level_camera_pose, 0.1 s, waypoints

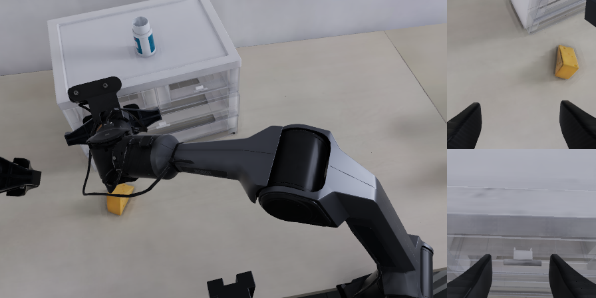R -210 552 458, -27 56 79, 94 -1 33, 45. L -336 514 299, 6 90 42, 99 -2 -10, 62. Camera 730, 0 82 57, 100 0 0
R448638364473556579594499533045 L416628325506590542599498490062

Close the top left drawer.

R450637361475556579595497532046 L416629325506590542599498489062
